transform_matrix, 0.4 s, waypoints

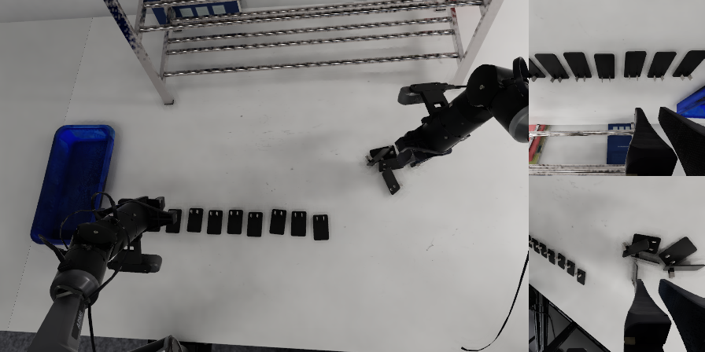R 372 -134 76, -6 40 -91, 33 -85 -40, 27. L 280 352 84, 61 -2 -79, 4 100 0, 26. Camera 22 20 823, 39 14 -91, 4 -99 -14
right matrix: 0.941 0.335 -0.058 0.372 0.329 -0.853 0.405 -0.134 0.086 -0.400 -0.913 0.076; gripper: 0.027
left matrix: -0.793 0.039 0.607 0.280 0.030 0.999 -0.024 0.352 -0.608 -0.001 -0.794 0.084; gripper: 0.026

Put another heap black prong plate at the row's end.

right matrix: 0.939 0.339 -0.065 0.367 0.333 -0.843 0.423 -0.130 0.088 -0.418 -0.904 0.076
left matrix: -0.794 0.041 0.606 0.280 0.032 0.999 -0.026 0.351 -0.607 -0.001 -0.795 0.084; gripper: 0.027
